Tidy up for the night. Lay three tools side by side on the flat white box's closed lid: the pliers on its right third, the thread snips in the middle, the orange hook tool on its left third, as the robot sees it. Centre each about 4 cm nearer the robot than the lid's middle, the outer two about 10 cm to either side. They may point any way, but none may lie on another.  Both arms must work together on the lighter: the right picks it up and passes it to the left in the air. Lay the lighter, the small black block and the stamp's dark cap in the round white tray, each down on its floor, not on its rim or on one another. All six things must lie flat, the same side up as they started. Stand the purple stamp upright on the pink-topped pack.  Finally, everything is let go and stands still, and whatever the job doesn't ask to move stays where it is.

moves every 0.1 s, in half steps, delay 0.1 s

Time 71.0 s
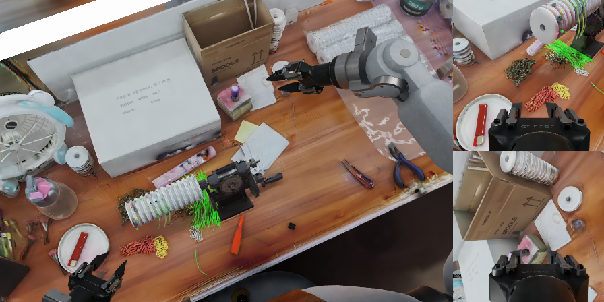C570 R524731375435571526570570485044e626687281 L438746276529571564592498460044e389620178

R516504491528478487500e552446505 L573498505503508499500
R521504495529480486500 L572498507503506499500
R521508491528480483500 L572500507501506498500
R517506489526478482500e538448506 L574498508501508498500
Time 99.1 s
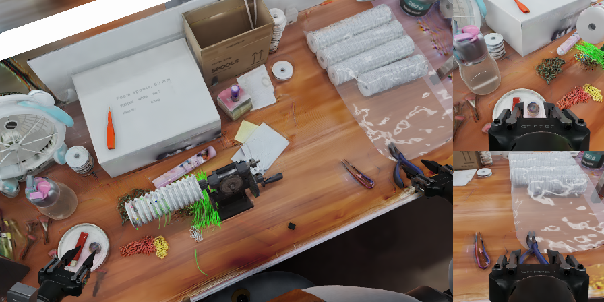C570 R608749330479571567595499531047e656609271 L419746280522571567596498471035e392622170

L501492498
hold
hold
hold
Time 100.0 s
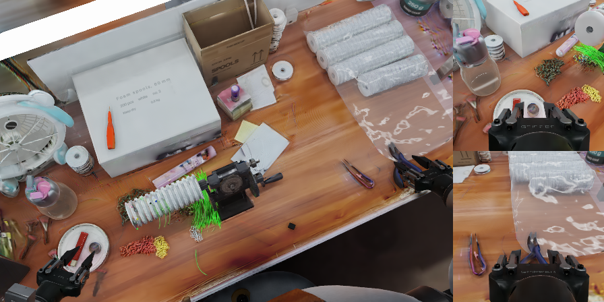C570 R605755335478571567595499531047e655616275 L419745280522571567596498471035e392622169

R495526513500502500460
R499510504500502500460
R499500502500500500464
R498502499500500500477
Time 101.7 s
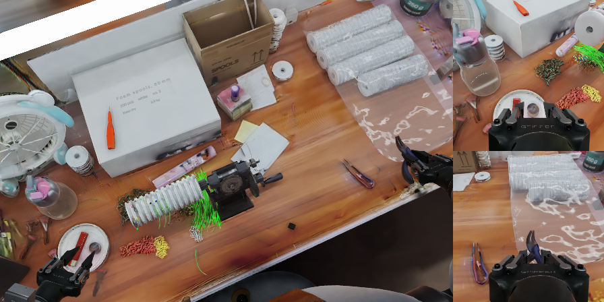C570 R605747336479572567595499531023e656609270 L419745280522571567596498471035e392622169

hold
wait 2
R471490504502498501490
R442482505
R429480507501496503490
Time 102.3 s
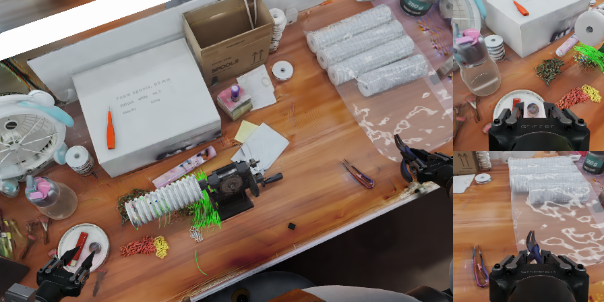C570 R603746337480571567595498530023e656610270 L419745280522571567596498471035e392622169

R425480505503494503490
R426480508
R423482504501496503490
R422478506501494503490
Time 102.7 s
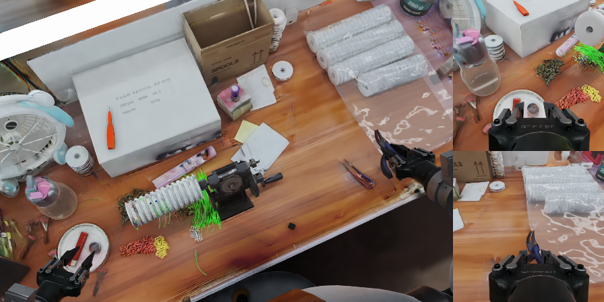C570 R589742339478570568595498532023e656613272 L419745280522571567596498471035e392622169

R424478507501494503490
R424478509503496503490
R424480507501496503490
R421480506501494503490
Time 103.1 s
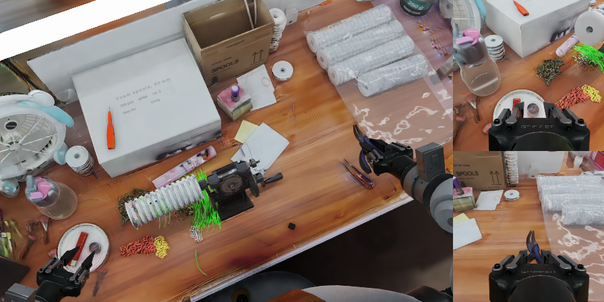C570 R575738340476569568594498535023e655618275 L419745280522571567596498471035e392622169

R424478509503494503490
R424480509501494503490 L525500503500502500505
R425480510 L550502504500506500505
R425480511503496503490 L565502504501508498500
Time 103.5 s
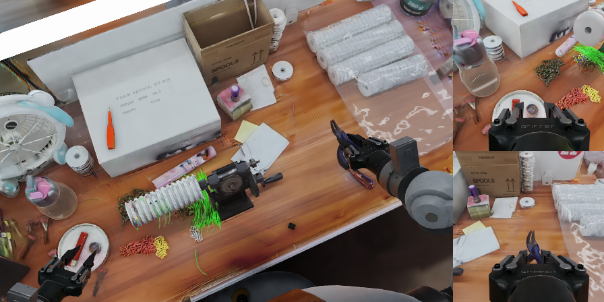C570 R561734342474569568593499537023e654625281 L422745280522571567595499470038e392622170

R422482513503494503490 L570504502499510497500
R424486513 L574506503498510499500
R425482516500496500490 L575504506500510500500
R423484515500494500490e474558533 L577504502501510498500
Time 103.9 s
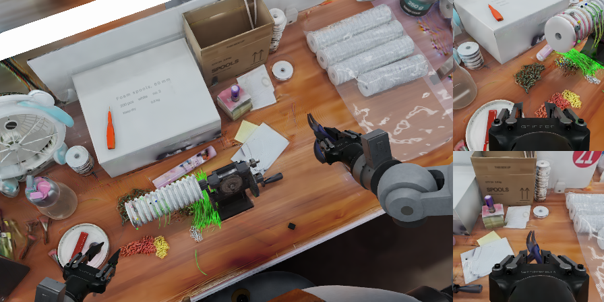C570 R547731345472568568592499539023e650635288 L435745281526571566593499463040e390625174

R422484519501494503490e471560531 L577504502499510497500
R431490518 L577504502498510499500
R432492521498496499490 L576502504500510500500
R427488523 L577504502499510497500
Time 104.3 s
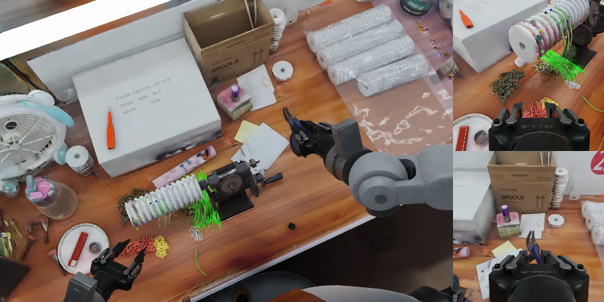C570 R533729348470569566591499542023e643646296 L449745283531571564590499457040e388629179

R428488526500496500490 L574504503499510497500
R429490524 L574504503500510500500
R429488528500496500490e449550532 L577504502500512500500e497542529
R430490526e450548528 L577504502499512497500e501544526
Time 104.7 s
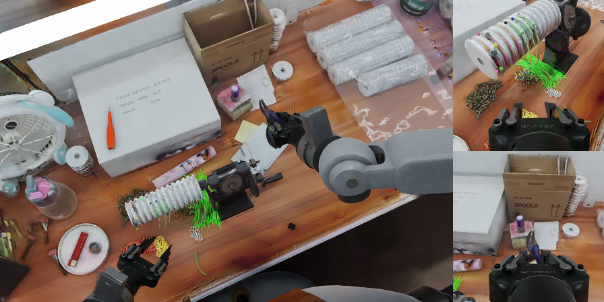C570 R519726353469569565590499544023e634654304 L464746284536571561587499450040e387635187

R432492525499498502490 L571500506501508498500
R429494522 L572500507500508500500
R430488524500496500490 L574502503501510498500
R430490524 L573502505501510498500
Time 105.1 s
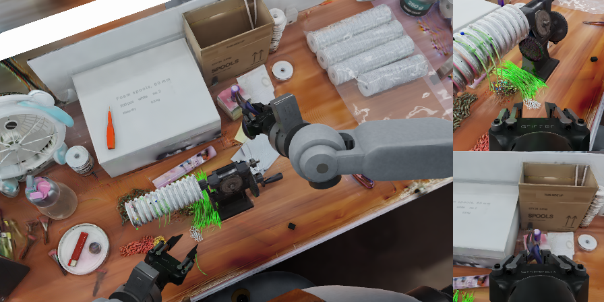C570 R505725357467570564589499546023e623662310 L478746285540571558583499444040e387644194

R431490529500496500490 L572504502498510499500
R430492524 L574502503498510499500
R432490525500498500490e436526520 L572502502500510500500e517554534
R430492524498496499490e434522521 L574502503501510498500e521558534
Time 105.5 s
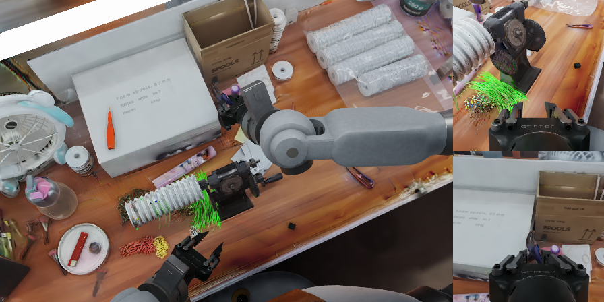C570 R494723361466570563588499548023e612666316 L491747286543571555579499439040e388652202

R432492525 L571502504501508498500
R438506527 L568504507500508500500
R442522529501498498490 L572504507498510499500
R447532525 L568504507500510500500
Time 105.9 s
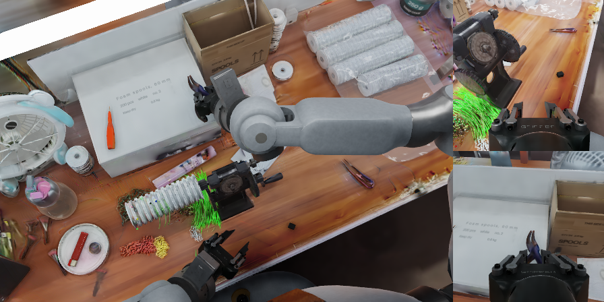C570 R479723367465571561587500550023e599670320 L508747287548571552574498433040e393664211

R470534516 L568504507500508500500
R486534508e488498504 L571504506500510500500
R496536505e495498502 L569504505501510498500
R496522500500498500521 L564506508500508500500
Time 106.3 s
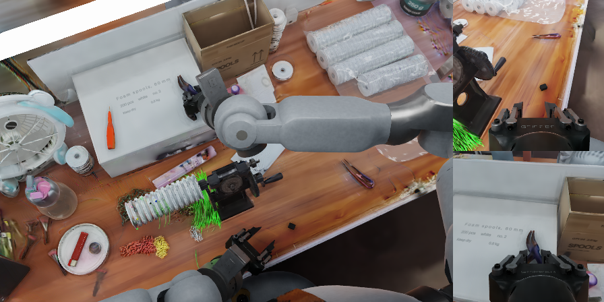C570 R473729370465571561586499550023e593671321 L522747288552570548569499427040e400672222

R498508499500498500521 L565506504497508501500e538524567
R501506498498498499518 L542502503e521504556
R504488495499500497506 L512504502
R507470492 L498506499
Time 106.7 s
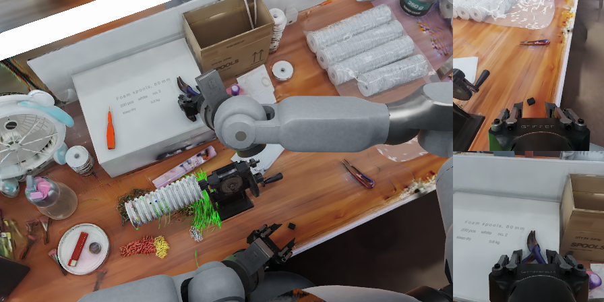C570 R473730370464571561586500551042e593671321 L532747289554571545565498424040e406676232

R502460490 Le499484525
R504466491 Le498478532
R503474493e507480509
R502478494e506478511 L501504496
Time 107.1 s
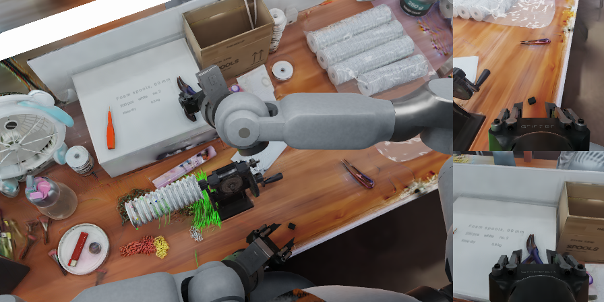C570 R474723368465571561586499551043e593669322 L532748289554571545566498424040e405674235

R502484494
R502490494 Le498476533
R502492494 Le498472538
R503490497
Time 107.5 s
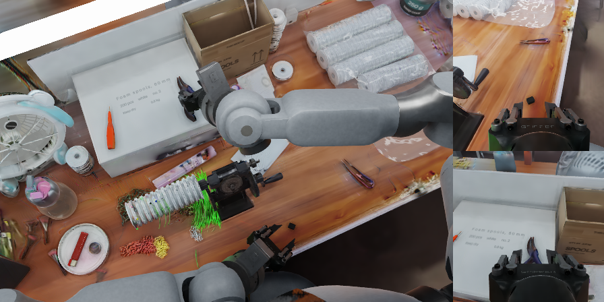C570 R474720367465571561586499551043e594666324 L532748289554571545566498425040e405672238

R501488496
R501490496e505480508
R501494498e503482508 Le499482523
Le500484522
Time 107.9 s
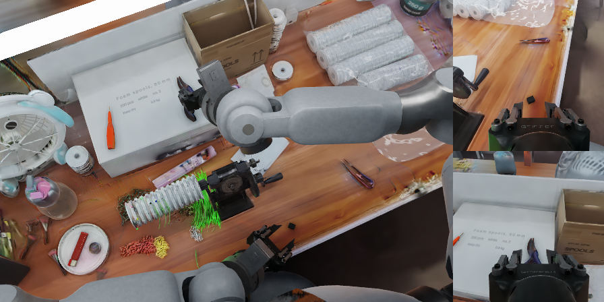C570 R475717367465571561586499551043e594664325 L532748289554571545566498425040e405671239

R501506496
R501506496
R501506496
R501504498
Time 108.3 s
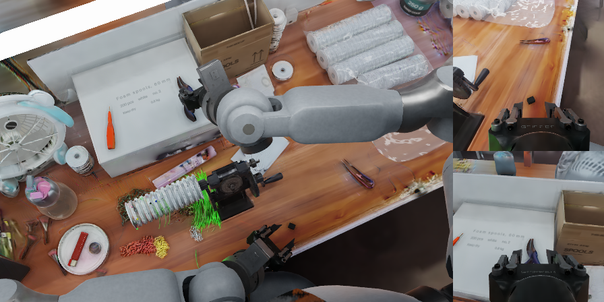C570 R475717367465571561586499551043e594663325 L532748289554571545566498424040e405670241

hold
hold
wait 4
L515520517
L531540531
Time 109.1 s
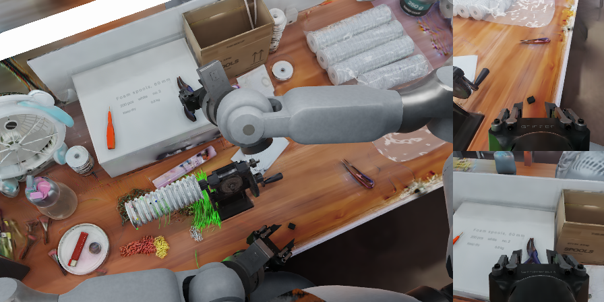C570 R475718367465571561586499551043e594663325 L533749289554571545566498424040e406670242

L523536528
L512536520
L509542514
L506530507500500500460
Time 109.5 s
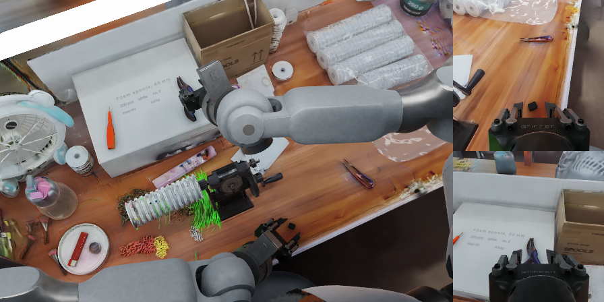C570 R475718367465571561586499551043e594663325 L537756294554571545566498425040e411674246

L499512502500500500460
L501500498500500500473
L501500498500500500484
L501500498500500500484
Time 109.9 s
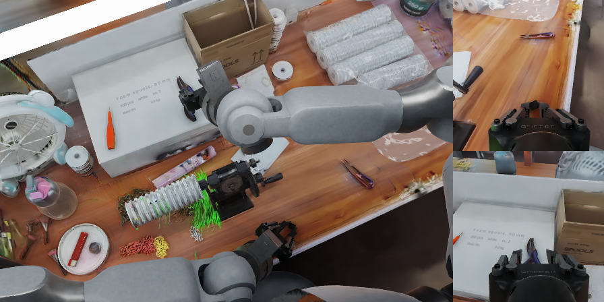C570 R475718367465571561586499551043e594663325 L537759295554571546566498425017e412675246

L501500498500502500484
L501478498
L498458499
L501436503
L501428503
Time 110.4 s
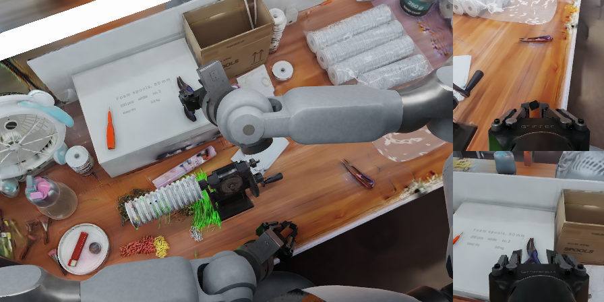C570 R475718367465571561586499551043e594663325 L537754294554571545565498424017e411673247

L503452503e493478512
L501480503e498486512
hold
hold
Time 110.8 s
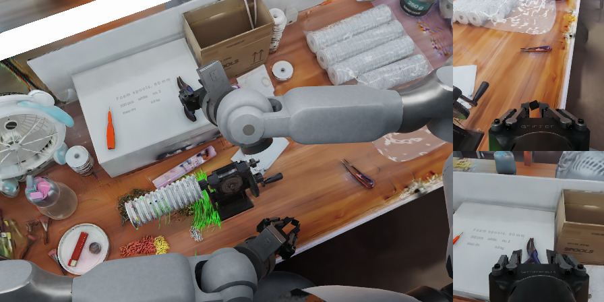C570 R475718367465571561586499551043e594663325 L537746295554571545565498424017e409670248

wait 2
L470500495500496500490
L442500490500492500490
L434502487500492500490
R505500498 L439500485500492500490
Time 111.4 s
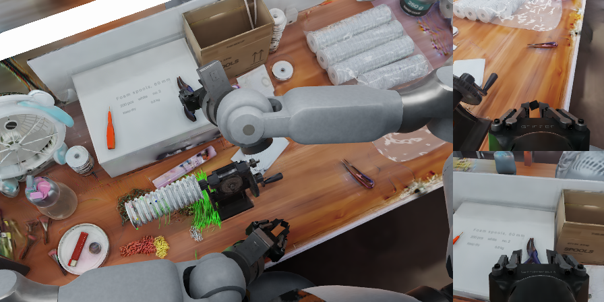C570 R475718367465571561586499551043e595663325 L530747294552571547568498427017e405667243

R510502495500498500500 L433500485500492500490
R513502494e518484503 L435500485500492500490
R535504488502496501500e541484494 L432500486500492500490
R554504482 L433500485500492500490
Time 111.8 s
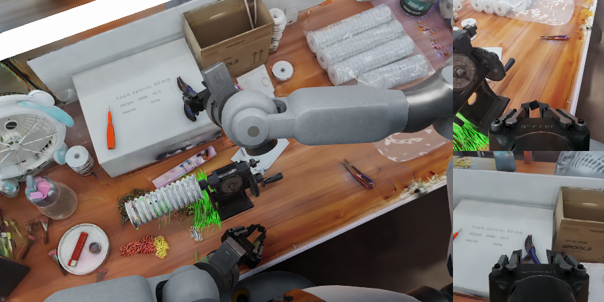C570 R477718366464571561585499552043e598662324 L516747291549571551573498431017e397661232

R564510478500496500500 L432500486500490500490
R562512473499494502500 L435500485500492500490e473472427
R568510475501494503500 L430500486500492500490e475470421
R568512475500494500500 L432500488500490500490
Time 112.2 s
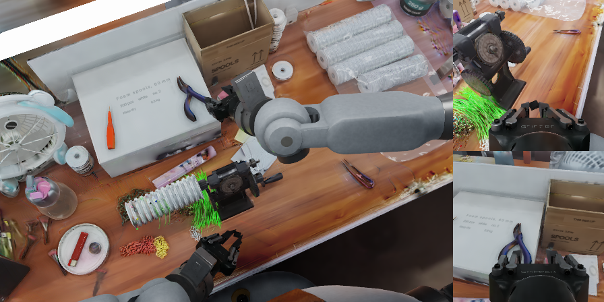C570 R488720363462570560584499554043e610659321 L504747288547571553576498435017e391655221

R568512475500494500500 L433498489500490500490
R568510475 L430500486500492500490
R567512472500496500500 L430502488500492500490
R564510473500494500500e567478449 L430502488500492500490
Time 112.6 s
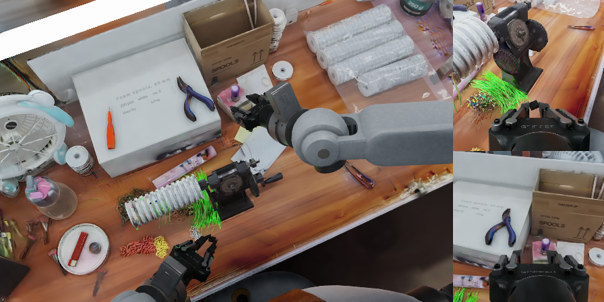C570 R504722358459569559581499558043e626653312 L488747285543570557581498441017e387647206

R570512476500494500500e567472443 L428502487499490502490
R567510477502496501500 L428504487499490502490e502470434
R566508479502496501500 L432502488500492500490e504470435
R568512473499494502500 L425504490500490500490
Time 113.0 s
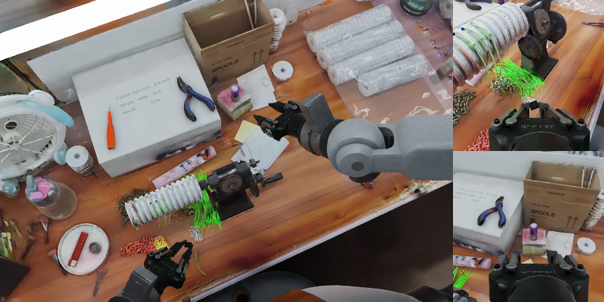C570 R515724354456568558579499561043e638648303 L476747283540571559584498446017e386640195

R569512477 L426502491501490503490
R570514476500496500500 L428504487501492503490
R567514472 L428502487500492500490
R570516476501496498500 L423504487499490502490
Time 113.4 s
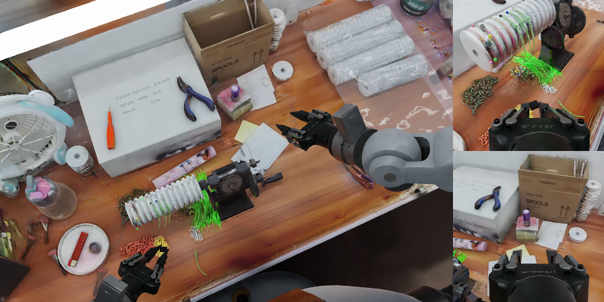C570 R530727349453567557576499565043e648637291 L461747280536570562588498452017e387633183

R565516472500494500500 L425502490499490502490
R567518472 L425502488500492500490
R568522473499496497500 L425502490501490503490
R565522472 L423502489499490502490
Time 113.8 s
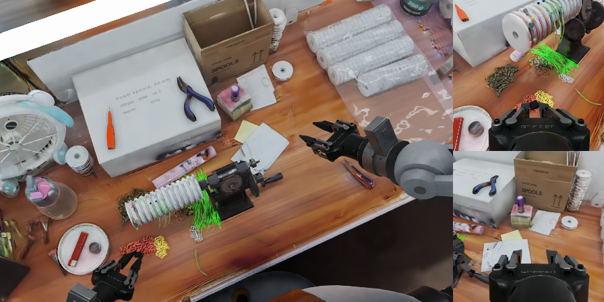C570 R543730343450567555573499568043e654626282 L446747277531570564591498458017e389627176

R568524473499496497500 L425500488500492500490
R564526469 L420502490501490503490
R567526472499496497500 L423504487499490502490
R562528466497494497500 L425502488499490502490
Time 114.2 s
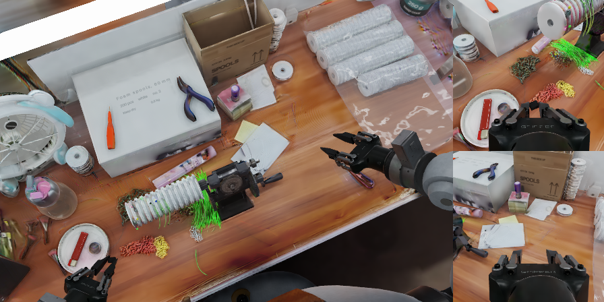C570 R554734338449567553571499570043e655619276 L434748275527570565593498463017e391623171

R563528471 L422504491499490502490
R560530468499496497500e496472500 L441522498500492500490
R561532466497494497500e494474504 L453540505
R560532468497496497500 L467550502499496502490
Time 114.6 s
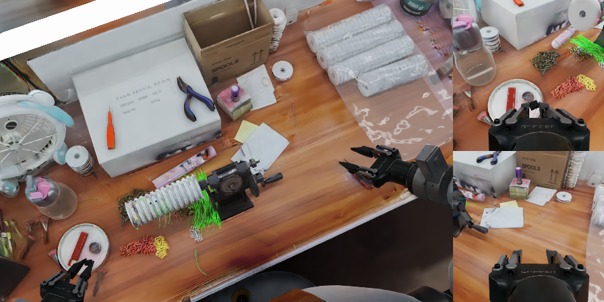C570 R566740330447569549568499574043e655613273 L420750274523570567595498469017e392622170

R557528471499496497500 L477540499
R559532465 L492532499
R561532466499496497500 L496518499500500500514
R559534463497494497500 L497508497498500499512
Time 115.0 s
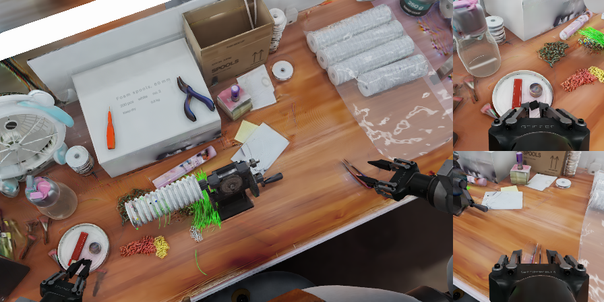C570 R577745323446570547565499576043e655610274 L417757275522570568596498471018e390625174

R538520480 L496474488498500499509
R515508495 L496442483
L494444487
L508446484504492500540e515454474
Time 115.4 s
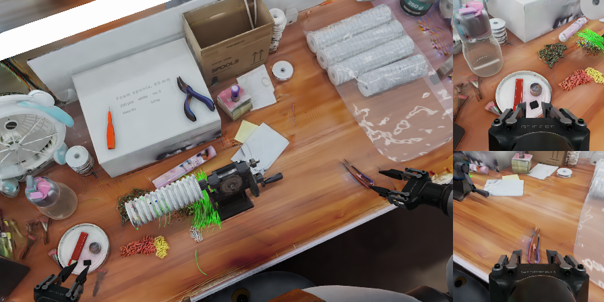C570 R584749319446571545564499577043e655609274 L415751272522571567596498471028e392621170

L515444474506486500540e518442475
L521446469505486498540
L515464484503492497540
L513474484503490499532
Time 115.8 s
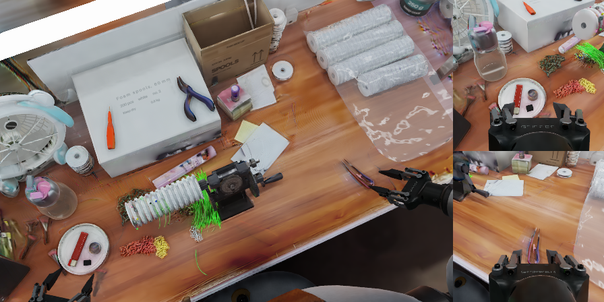C570 R584749319446571545564499577043e655609274 L417742268516568571598499479069e395612165

L512476479504486500519
L519478478503486499506
L515484482503490499500
L514486486503492499500
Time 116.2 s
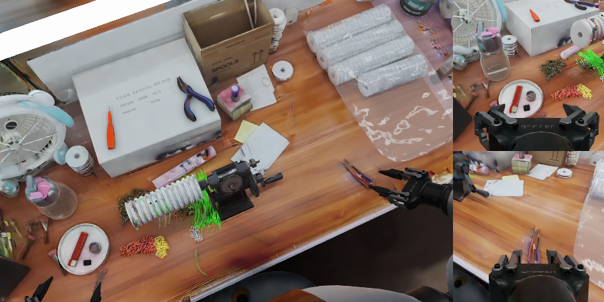C570 R584749319446571545564499577043e655609274 L419736264509566574599499489101e398608162

L506494490
L507492494500498500500
L503492493502496501500
L504492491503496499500
